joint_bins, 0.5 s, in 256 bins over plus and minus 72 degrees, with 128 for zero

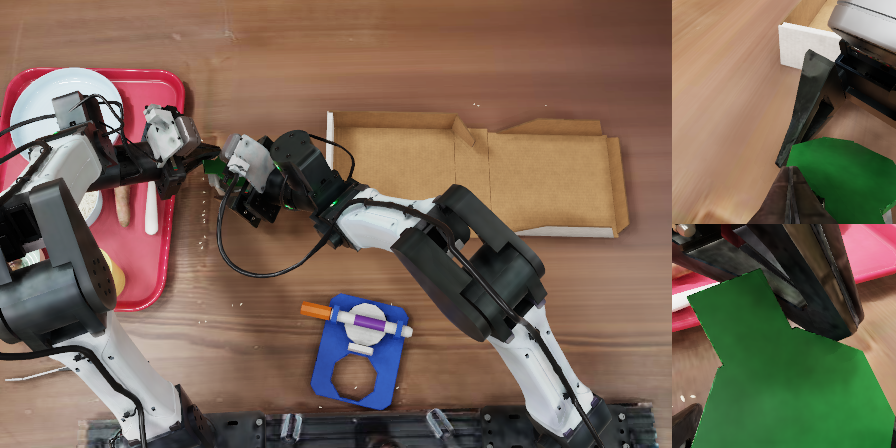R joints 45 135 78 27 -19 -11, 387 202 39, 36 80 -48, 91 -41 0, 77. L joints 16 121 74 -37 62 84, 409 228 85, 33 -83 -46, -93 -36 -1, 0. Camera 45 44 905, 29 0 -96, -2 -100 -1

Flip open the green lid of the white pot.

128 128 128 128 128 128 208 126 127 127 132 128 124 0
